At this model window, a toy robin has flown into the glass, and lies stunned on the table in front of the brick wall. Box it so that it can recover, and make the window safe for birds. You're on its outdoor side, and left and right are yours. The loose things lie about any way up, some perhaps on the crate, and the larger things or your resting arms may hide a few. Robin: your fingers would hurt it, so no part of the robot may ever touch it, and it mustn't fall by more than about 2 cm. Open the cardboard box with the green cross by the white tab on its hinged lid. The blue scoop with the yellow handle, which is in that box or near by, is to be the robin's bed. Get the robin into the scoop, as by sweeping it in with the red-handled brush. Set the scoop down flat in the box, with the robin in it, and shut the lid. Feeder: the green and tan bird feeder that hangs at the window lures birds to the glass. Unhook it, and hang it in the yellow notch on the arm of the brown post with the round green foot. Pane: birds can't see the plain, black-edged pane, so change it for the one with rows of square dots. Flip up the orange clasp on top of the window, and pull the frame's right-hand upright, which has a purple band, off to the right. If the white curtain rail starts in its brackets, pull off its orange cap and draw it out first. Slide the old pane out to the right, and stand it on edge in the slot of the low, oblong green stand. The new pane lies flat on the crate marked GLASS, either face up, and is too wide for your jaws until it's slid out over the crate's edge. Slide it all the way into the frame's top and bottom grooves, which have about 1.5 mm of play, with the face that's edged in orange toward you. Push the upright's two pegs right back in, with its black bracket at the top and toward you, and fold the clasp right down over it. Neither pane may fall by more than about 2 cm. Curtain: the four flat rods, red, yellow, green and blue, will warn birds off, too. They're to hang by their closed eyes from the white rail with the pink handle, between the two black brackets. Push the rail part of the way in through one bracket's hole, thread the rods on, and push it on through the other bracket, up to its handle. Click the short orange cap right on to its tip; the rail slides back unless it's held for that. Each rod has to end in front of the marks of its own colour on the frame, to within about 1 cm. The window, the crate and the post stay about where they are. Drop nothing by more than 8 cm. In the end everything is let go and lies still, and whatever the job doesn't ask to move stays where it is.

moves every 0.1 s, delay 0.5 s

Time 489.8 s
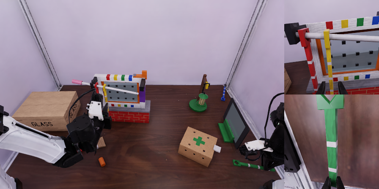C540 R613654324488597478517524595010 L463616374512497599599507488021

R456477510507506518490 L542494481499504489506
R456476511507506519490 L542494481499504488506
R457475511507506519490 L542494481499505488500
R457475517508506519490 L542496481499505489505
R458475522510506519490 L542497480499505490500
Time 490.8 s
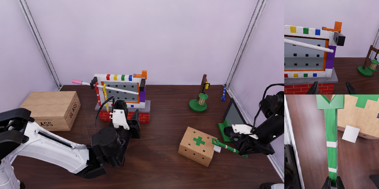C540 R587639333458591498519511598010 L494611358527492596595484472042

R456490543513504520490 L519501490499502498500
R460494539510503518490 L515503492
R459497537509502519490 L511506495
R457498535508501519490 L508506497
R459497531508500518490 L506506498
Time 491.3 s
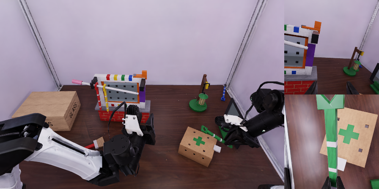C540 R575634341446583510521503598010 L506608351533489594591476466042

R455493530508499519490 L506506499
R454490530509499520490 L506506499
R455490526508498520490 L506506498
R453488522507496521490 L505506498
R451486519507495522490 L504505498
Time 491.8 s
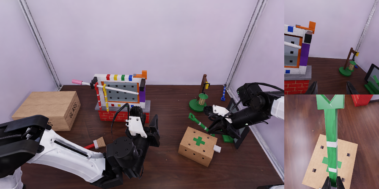C540 R562632352435573519523496597010 L508608349533489594590475465042

R453485516507495521490 L502503499
R451484510506493522491
R450482506505492522490
R454483503505491521490
R457485497504490519490
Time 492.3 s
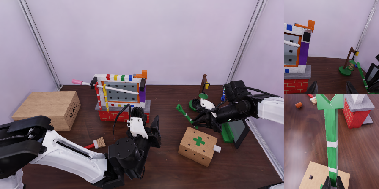C540 R550630360425562523523493597010 L509609349533489594590475465042

R463487493503491517491
R467488491502491515490
R471491490502491513491
R476491492502492512490
R481492492502493510490
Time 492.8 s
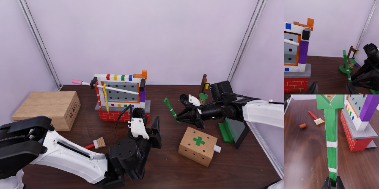C540 R532627364413546519518493598010 L510609349533490594591476465042

R484493492503493509491
R485493492503494508491
R486495492503494508491
R489496493502494507491
R490496494503495506491
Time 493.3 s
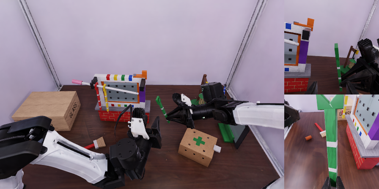C540 R523624362408536514513494599010 L510609349533490594591476465042

R490495494503495505491
R490495494504495505491
R492495495503496505491
R494495498503497505491
R494496498503497504491
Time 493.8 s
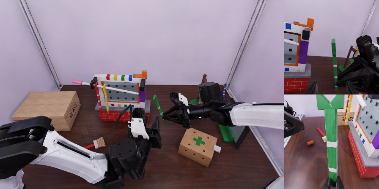C540 R520623361406533512511494599010 L510609349533490594591476465042

R494496498504497504491
R495496498504497504491
R495496498504497504491
R497496498503497504491
R498497498502498503491
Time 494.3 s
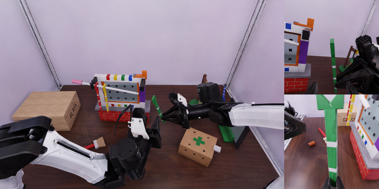C540 R519623360406533511509494599010 L510609349533490594591476465042

R499499498
hold
hold
hold
hold
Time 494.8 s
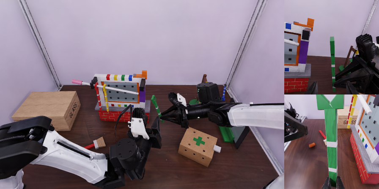C540 R518622360405530510507492599010 L510609349533490594591476465042

hold
L504502511500501502500
L508503520499502503500
L511505525499502505500
L511505526499502504500
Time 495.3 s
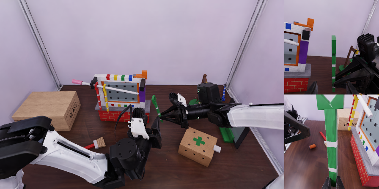C540 R518621360404528509507491599010 L510609349533490594591476465042

L509506523499501504500
L508505517
L507503513
L506502511500501500500
L506501511
L506502510
L504499511500500498500
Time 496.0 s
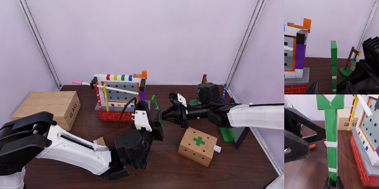C540 R518621360404528509507491599010 L513609356533491594591477465042

L503497512500499497500
L503498510
L502500508
L501502506
L500503505
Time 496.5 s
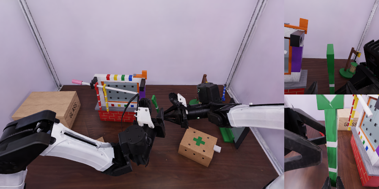C540 R518621360404528509507491599010 L514608359534490594591477465042

L500503505
L501502504
L501501503
hold
L501501500500501501460
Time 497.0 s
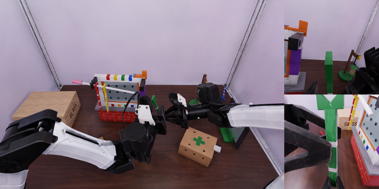C540 R518621360405529509507492599010 L515607360533489594591475466042

L500501500500500501460
L500501500500500500475
L500500499500500500494
L500500499500500500494
L500500499500500500494
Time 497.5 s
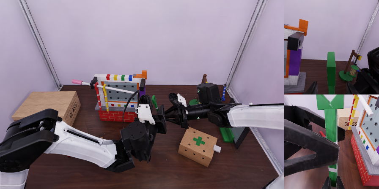C540 R518621360405529509507492599010 L515607361533490594590475466025

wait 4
R500500500501500500525
R500500500500500500525
R513499495500498499521
R526498490499496498500
R535493491500498499500
R538485494
R530482497503499502500
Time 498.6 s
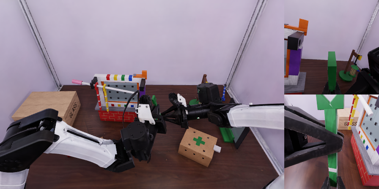C540 R518621360405529509507492599033 L515607361532490594590474466006

R521483499503499502500
R506476508503504504500 L495506504499498506494
R495467516502508506500 L491513508499496511494
R489460522503512508500 L488518510498495515494
R484453528503515509500 L479523517498492519494
